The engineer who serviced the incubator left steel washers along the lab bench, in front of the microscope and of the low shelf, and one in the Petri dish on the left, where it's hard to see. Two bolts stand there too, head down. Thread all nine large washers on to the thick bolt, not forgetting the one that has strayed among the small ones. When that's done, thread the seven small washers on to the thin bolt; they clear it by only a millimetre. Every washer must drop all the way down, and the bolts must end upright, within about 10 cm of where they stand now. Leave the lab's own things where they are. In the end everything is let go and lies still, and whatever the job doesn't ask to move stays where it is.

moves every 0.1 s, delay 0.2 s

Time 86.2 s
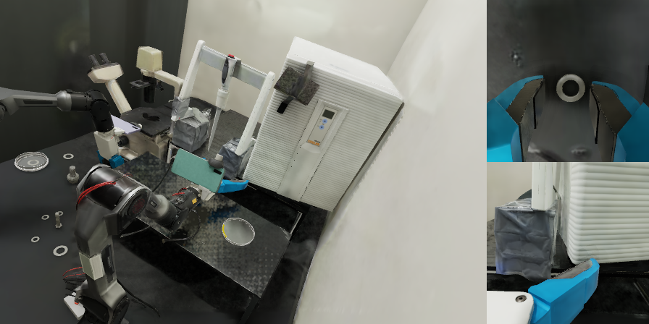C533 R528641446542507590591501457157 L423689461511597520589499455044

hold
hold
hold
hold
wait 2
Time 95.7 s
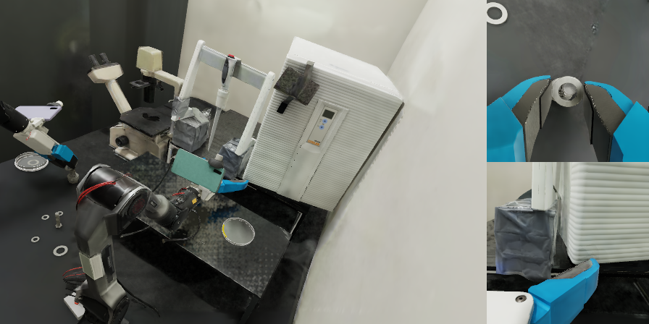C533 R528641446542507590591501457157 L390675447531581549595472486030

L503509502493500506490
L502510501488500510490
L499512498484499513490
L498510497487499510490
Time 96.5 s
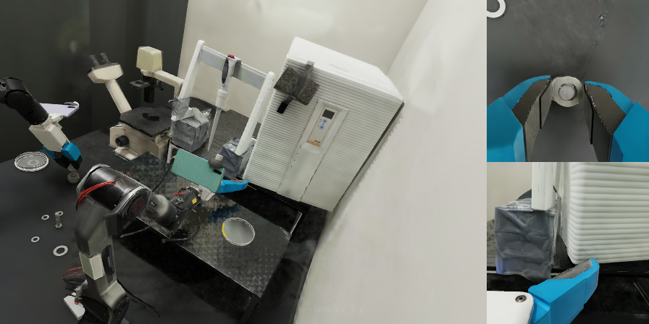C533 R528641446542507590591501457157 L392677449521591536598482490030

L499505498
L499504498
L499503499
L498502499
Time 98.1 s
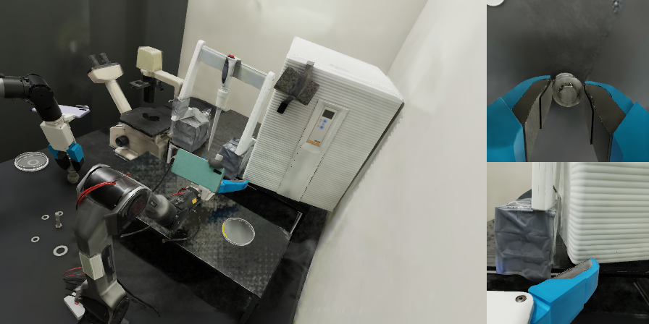C533 R528641446542507590591501457157 L392680449511596524599491493030

L499505499500500500505
L500502499500500500511
L500502499500501500506
L500499500500501500505
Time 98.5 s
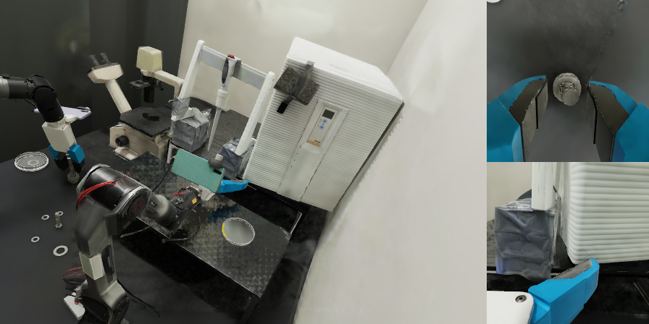C533 R528641446542507590591501457157 L391681449510597523599492493040

L500496500
L500490501501501499500
L499484501502502499500
L496477504505503498500
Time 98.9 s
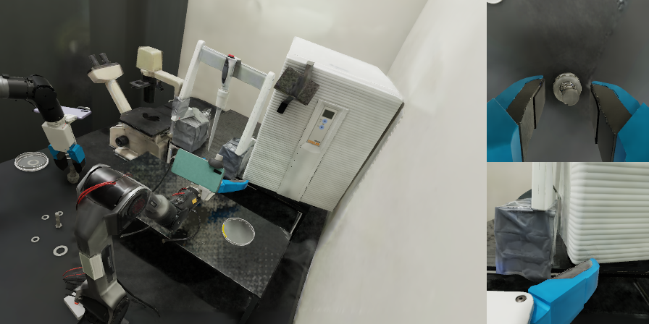C533 R528641446542507590591501457157 L392680449510597523599492492044

L493470508507505497500
L486472519507506498500
L481477528505508501500
L479483530504508502500
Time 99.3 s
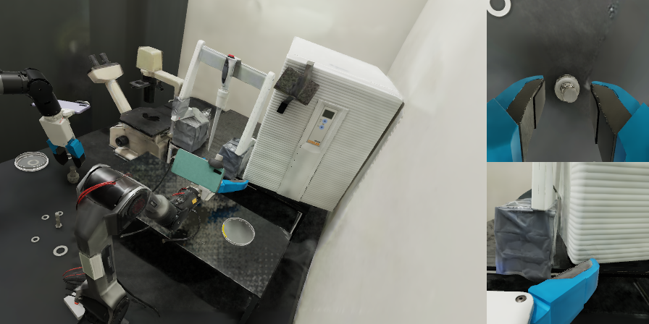C533 R528641446542507590591501457157 L391674451512596526599490488044

L479496531502509504500
L478508531500509505500
L478516532499510506500
L485512523499508505500
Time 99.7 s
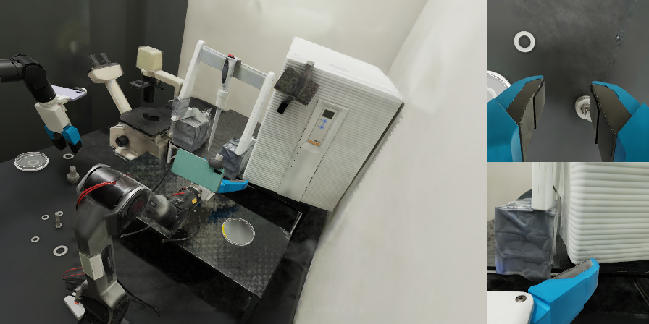C533 R528641446542507590591501457157 L384669462513595530598493481044

L487514524499508504500
L488517526499508504500
L487520528498508504500
L489517523499506503500
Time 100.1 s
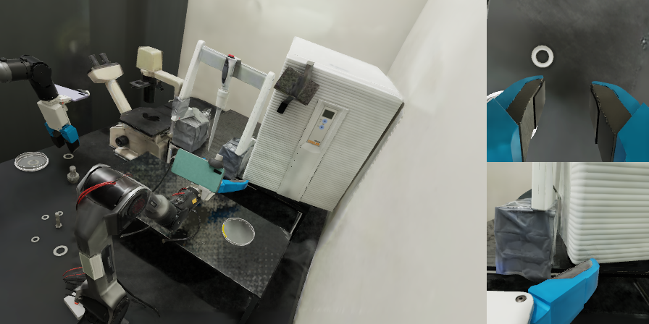C533 R528641446542507590591501457157 L377675470509596525596498471044

L492515520499505502500
L495513516499504502500
L496512515498504502500
L496511512498503502500
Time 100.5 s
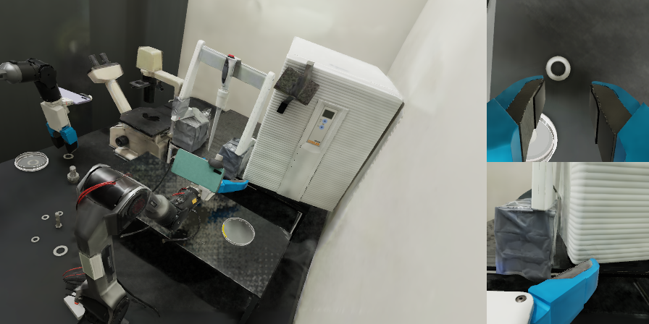C533 R528641446542507590591501457157 L373681476507598521594500467044

L496509509498503501500
L497506504
L498506501
L499507500498501501500
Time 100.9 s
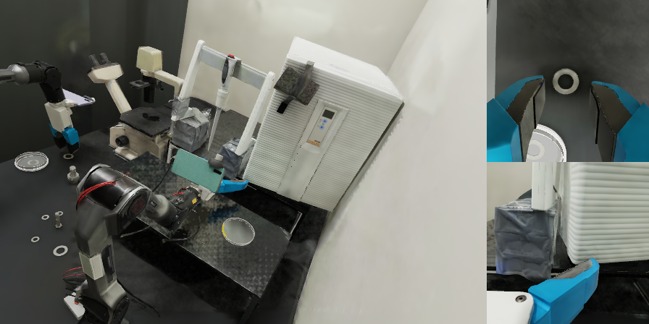C533 R528641446542507590591501457157 L372685480506598519593501464044

L499508501
L499509501498501501500
L498507501
L499504501
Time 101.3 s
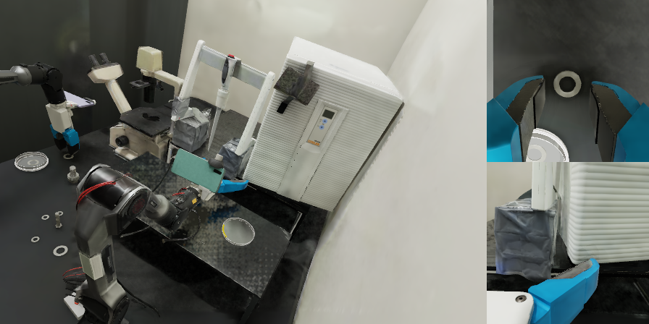C533 R528641446542507590591501457157 L371688481506598517593501463044

hold
hold
hold
L500502501500500500500
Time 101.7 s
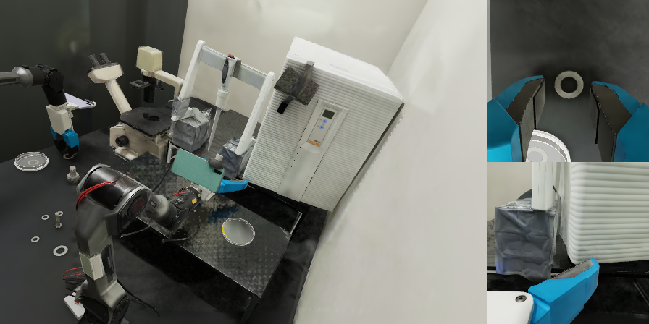C533 R528641446542507590591501457157 L371689481505599516593501463044

L501505501499500501500
L501508501
L501509500498500501500
L500508500497500501500
L500507501
L500505500
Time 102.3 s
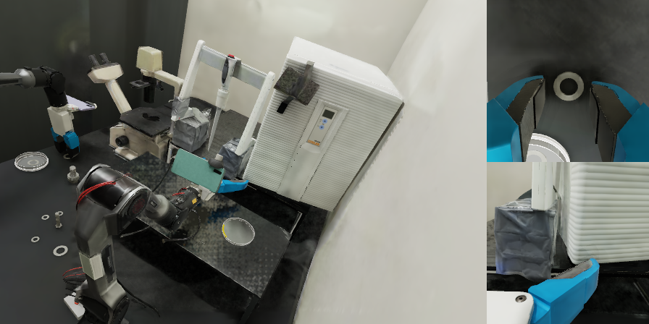C533 R528641446542507590591501457157 L371691481505599513593501463044

L499505498
L499504498
L499505498
L499505498
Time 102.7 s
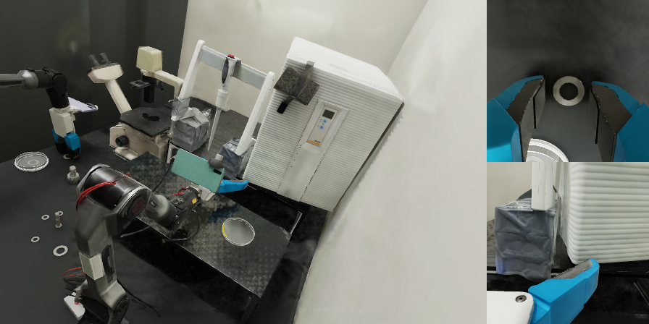C533 R528641446542507590591501457157 L371692481504599513593501463044

L499506498
L500505499499500501493
L500505499499500500493
L500504499499500500491
L500504499499500500494
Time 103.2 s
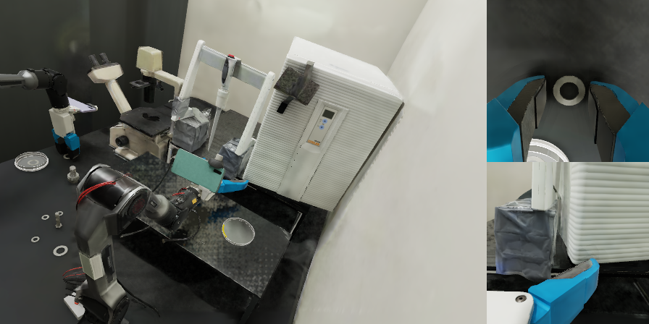C533 R528641446542507590591501457157 L371693481504599513593501462038

L501504498
L501504498
L501504498
L501504498
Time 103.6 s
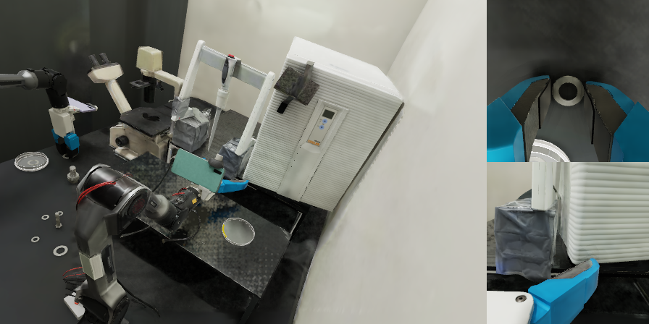C533 R528641446542507590591501457157 L371693482504599513593501463033

L501504498499500500494
L501504498499500500494
L501503498500500500495
L501503498500500500495
L501503498499500500495
L501503498499500500490
L501503498
L501503498
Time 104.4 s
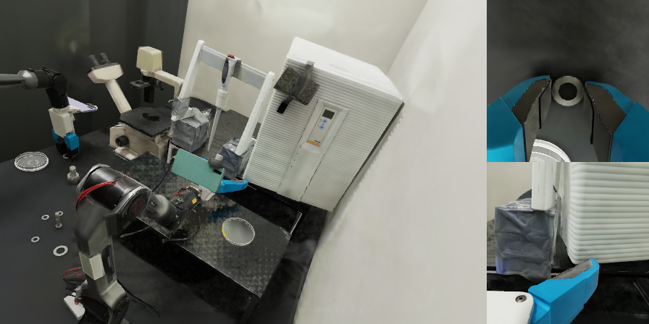C533 R528641446542507590591501457157 L371693482504599513593501462031

L501503499
L501503499
L501500499
L501497499
L501495498500500500490
L501493497
L502487493502499499490
L503481488503498498490
L505474477505495495490
L506466469507493493490
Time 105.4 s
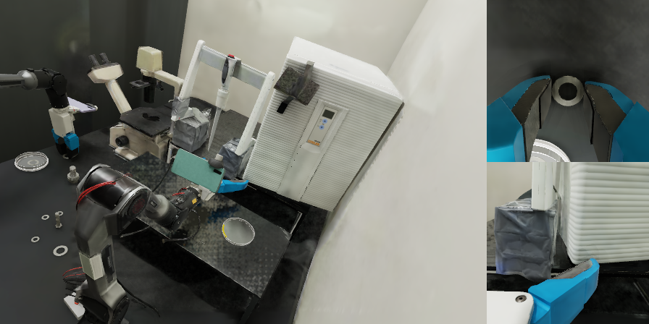C533 R528641446542507590591501457157 L371693481504599513593501463031

L507461468511491491490
L508458471514491490490
L507463479514492490490
L508465478514492489490
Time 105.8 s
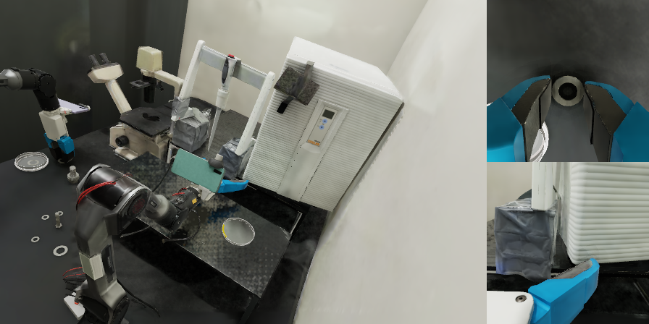C533 R528641446542507590591501457157 L373688468509598516595496469031

L508467476514491488490
L508469481513492490490
L509470479513492490490
L509471479513492490490
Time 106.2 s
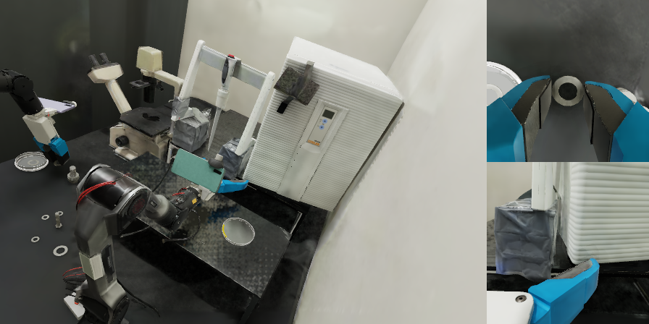C533 R528641446542507590591501457157 L376682455518594527597488479031

L505474486511494492490
L504476490510495493490
L504477492510495494490
L505477492510496494490
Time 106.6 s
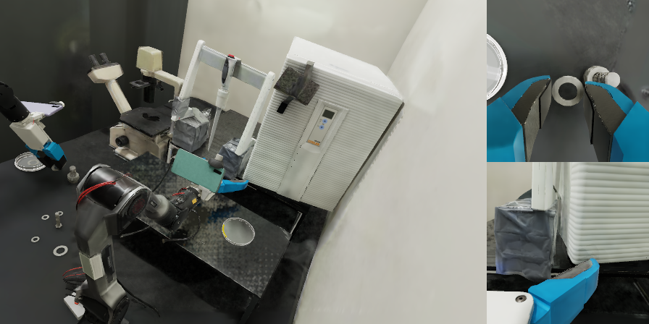C533 R528641446542507590591501457157 L379679446524591534597481484031

L502478498508496495490
L502479500508497496490
L502480501508498496490
L502481500507498496490
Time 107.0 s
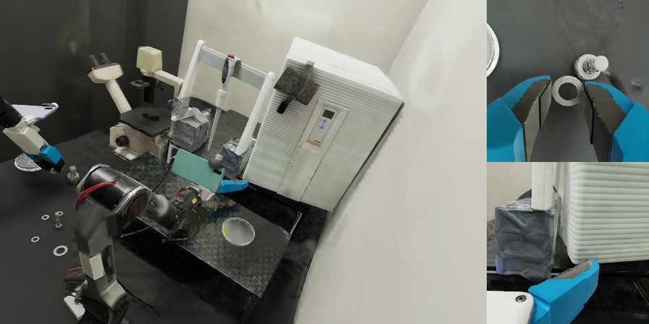C533 R528641446542507590591501457157 L381678441525589539597478487031

L502481501507498496490
L501481503507498496490
L501481503506498497490
L502482503506499498490
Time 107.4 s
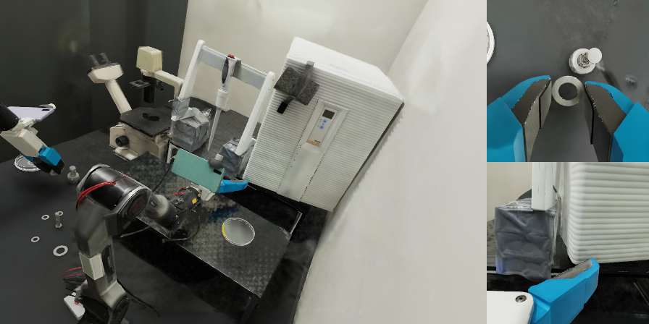C533 R528641446542507590591501457157 L383677439527587541596477487031

L501482503506499498490
L498483504505499498490
L496484506505499498490
L495485506504499499490
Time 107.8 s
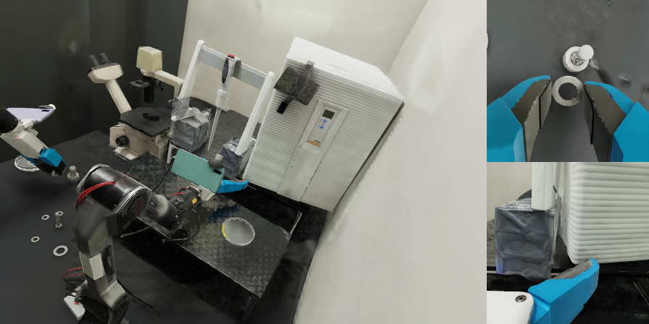C533 R528641446542507590591501457157 L384676438527587542596476487031

L496485506504499499490
L496484507504499498490
L497485506504499498490
L499488506504499499490
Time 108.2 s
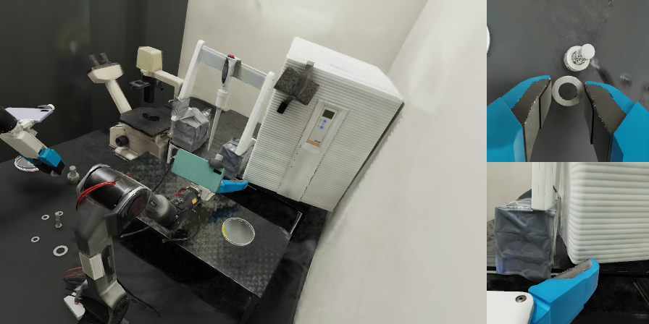C533 R528641446542507590591501457157 L384676437527586542596476487031

L500493504
L500497502
hold
hold
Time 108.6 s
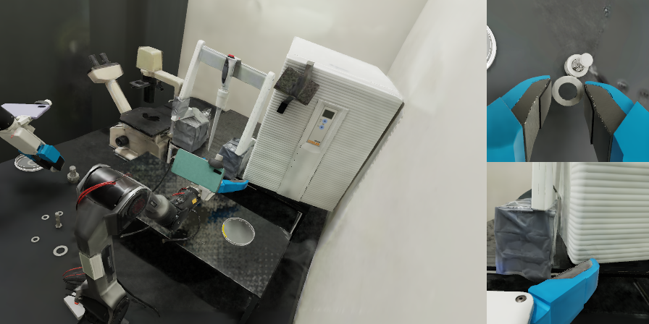C533 R528641446542507590591501457157 L383673439527585546596476487031

hold
hold
hold
hold
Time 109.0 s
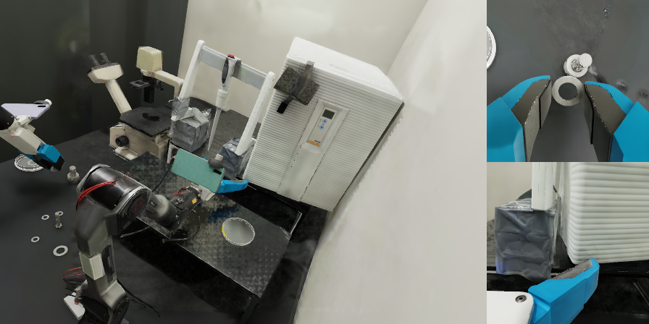C533 R528641446542507590591501457157 L383673439527585546596476488031

hold
L506501506
L511502513
L516504517
L518506520
L514504516
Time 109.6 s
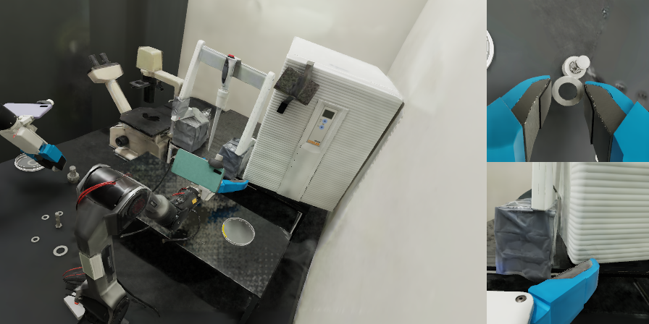C533 R528641446542507590591501457157 L385673441527585545596476487031

L512504515
L511504514
L509504512
L508504510
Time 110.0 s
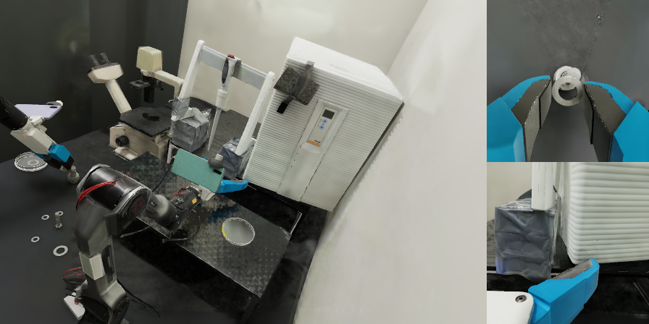C533 R528641446542507590591501457157 L389674444527585545596476487031

L507505510
L506504508
L505504508
L505504507
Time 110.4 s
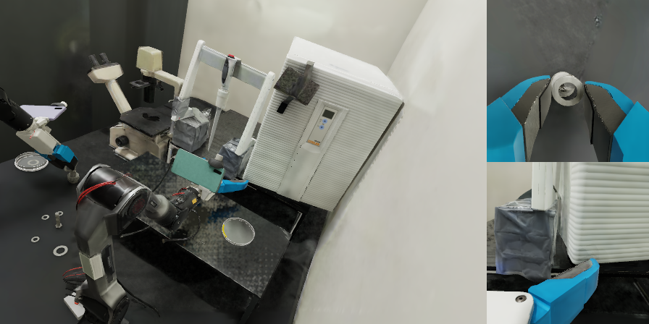C533 R528641446542507590591501457157 L390676446527585545596476487031

L504505506496500502490
L503507505493500504490
L502508503488500509490
L500510499483500512490
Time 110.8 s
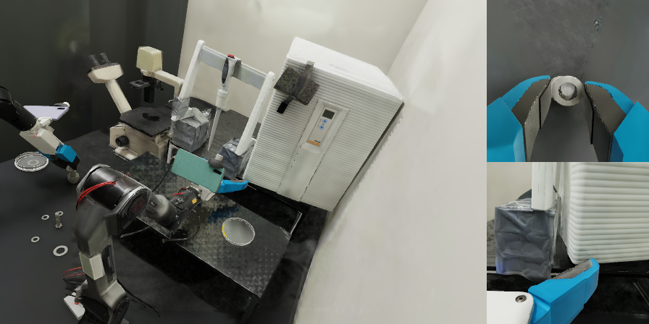C533 R528641446542507590591501457157 L392676448526586544596477488031

L499509498487500509490
L499507497492500505490
L499506497496500502490
L499505499
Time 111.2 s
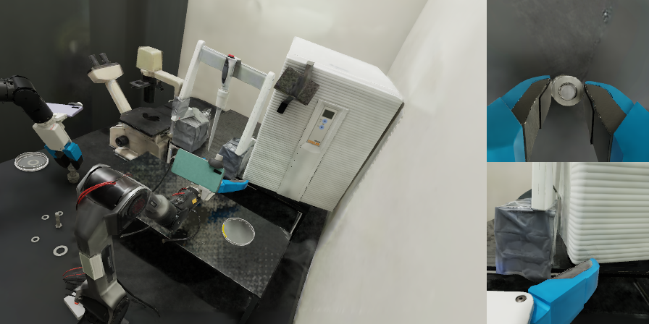C533 R528641446542507590591501457157 L392677449517593532598485490031

L499505499
L499505498
L500504498
L500503499
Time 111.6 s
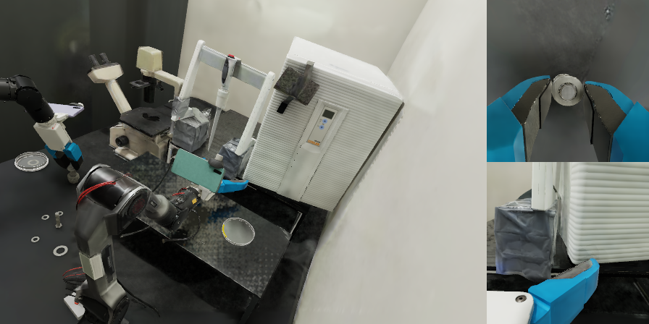C533 R528641446542507590591501457157 L392678449517593532599486491031

L499502499
hold
hold
hold
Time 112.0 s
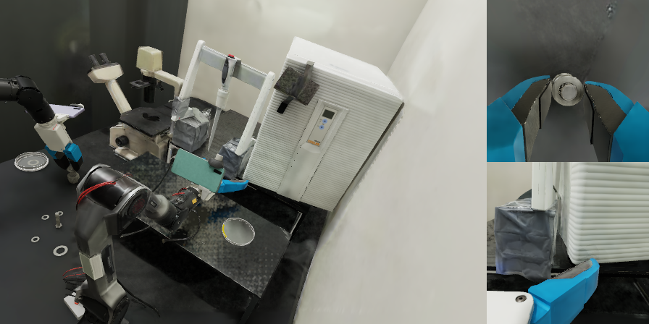C533 R528641446542507590591501457157 L392678449516594531599486491031

L500502500495500504490
L500503500491500508490
L500504500492500506490
L499505499496500503490
L499506499
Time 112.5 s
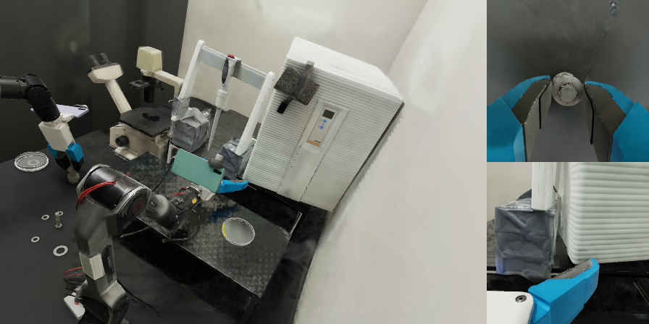C533 R528641446542507590591501457157 L392679449511596524599491492031

L500506499
L500506499499500501514
L500505500
L501503500500500500510
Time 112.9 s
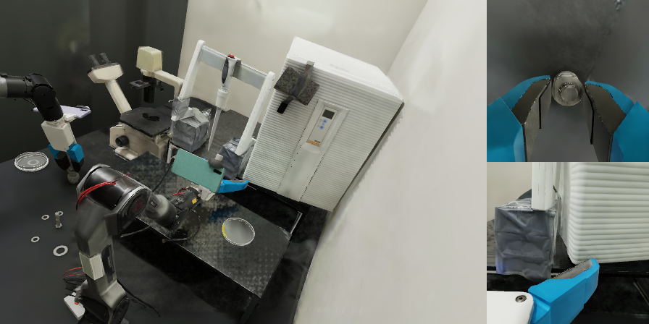C533 R528641446542507590591501457157 L392680449510597523599491492033

hold
L501498501
L501496501
L500490501502500499500
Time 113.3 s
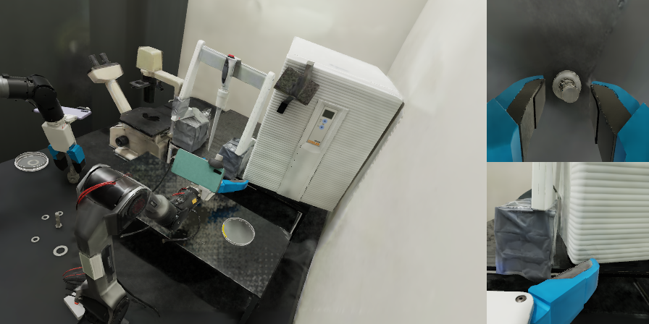C533 R528641446542507590591501457157 L392681448510597522599492492044

L499485501503501498500
L495477501505502497500
L491470502508503495500
L479468505509504496500
L469471507507504499500
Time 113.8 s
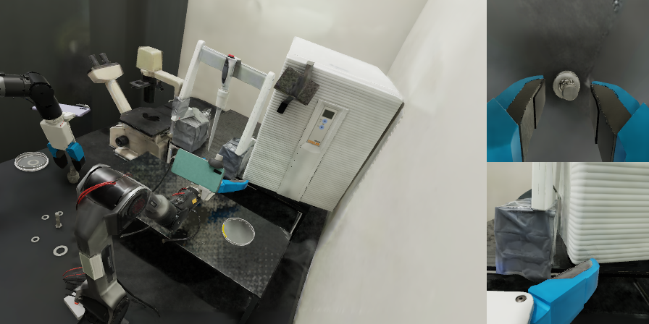C533 R528641446542507590591501457157 L391676449513596526599490490044

L469481505505504501500
L465492504502504504500
L463497506501505505500
L462501506500506505500
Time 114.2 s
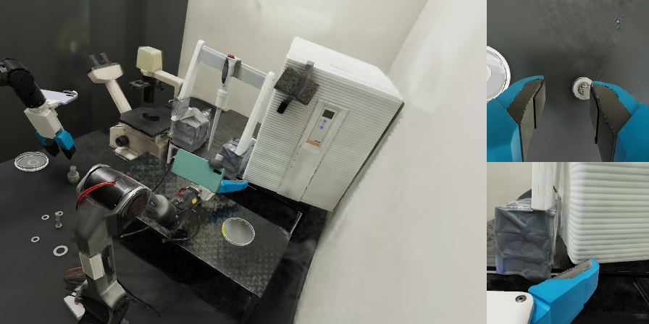C533 R528641446542507590591501457157 L383669452514594532599490486044

L459506506499506506496
L459511506499506506500
L461514505498506506500
L463518505496506506500
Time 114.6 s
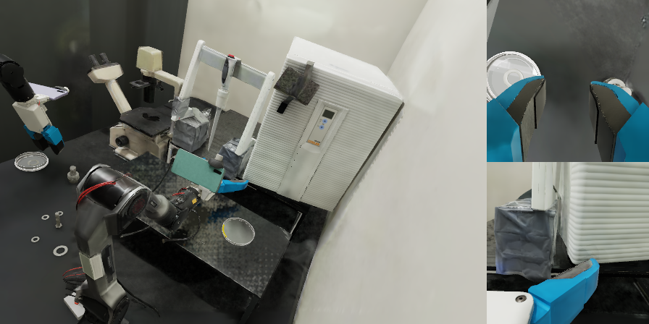C533 R528641446542507590591501457157 L370669455511595531598495481042

L467519507496506506500
L472521506495505505500
L482516504496504504500
L487515504496503503500
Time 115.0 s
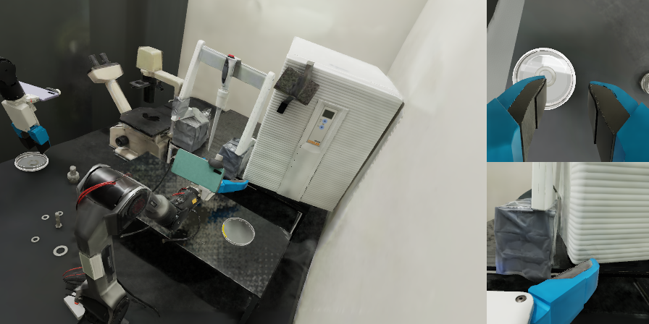C533 R528641446542507590591501457157 L358674457506596526597500476041

L489514504495503502500
L490513505495502502500
L491510505496502501500
L493506503497501501500
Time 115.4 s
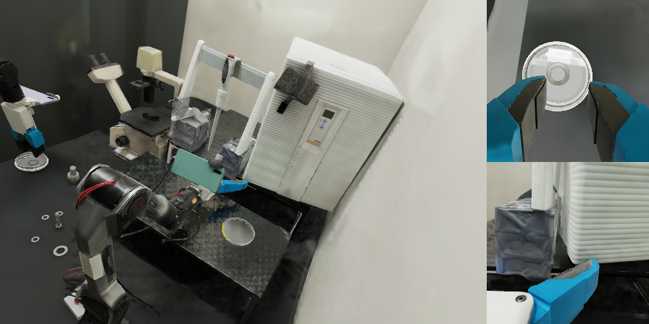C533 R528641446542507590591501457157 L352680458503598519596502473041

L495506501
L497507500498501501500
L497508500497501501500
L497509500497501501500
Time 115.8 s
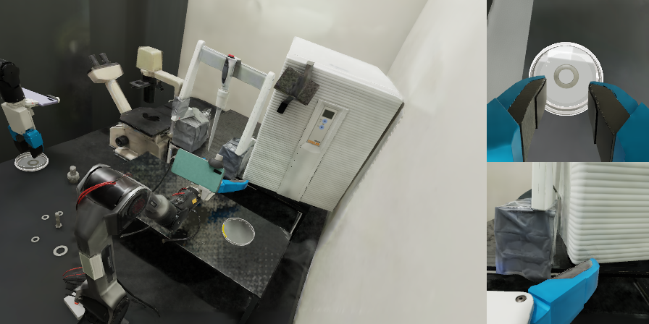C533 R528641446542507590591501457157 L351682459503599517596502472041

L497507501
L498504501
L499501502
hold
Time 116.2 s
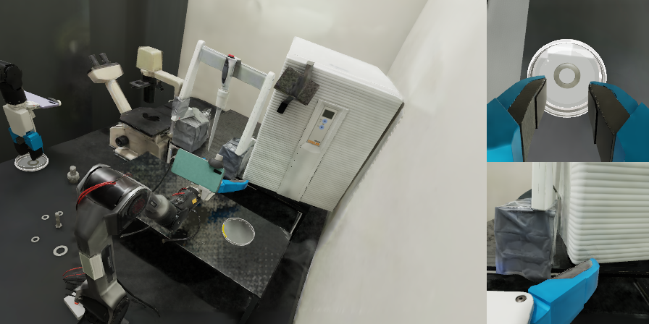C533 R528641446542507590591501457157 L350684459502599514596502471041

hold
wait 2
L500504501498500500500
L500509501497500500500
L501511501496500500500
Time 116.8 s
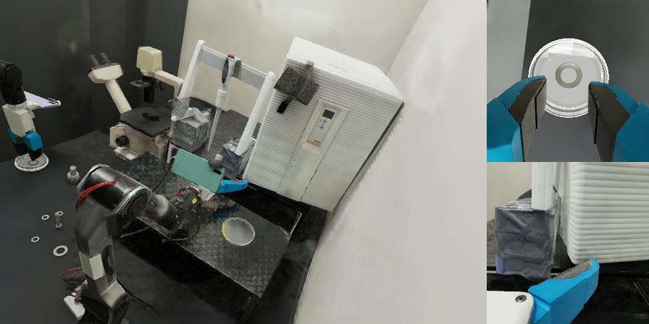C533 R528641446542507590591501457157 L350685459502599513596502471041

L501512500496500500500
L501512501497500500500
L500511501
L500509501
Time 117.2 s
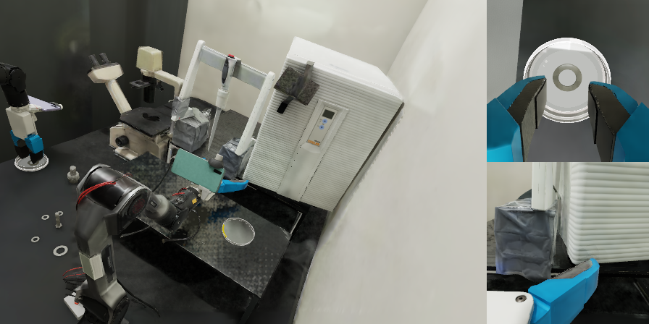C533 R528641446542507590591501457157 L350689459502600508596501471041

L500508500
L500508498
L500508497
L500508496
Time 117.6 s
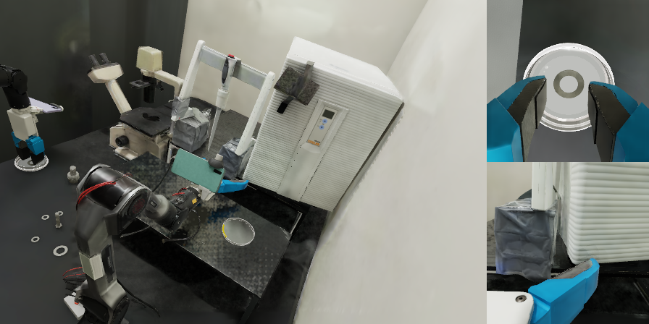C533 R528641446542507590591501457157 L350691460502600509596501471041

L500507496
L500507496
L499506496
L500506496498500501494
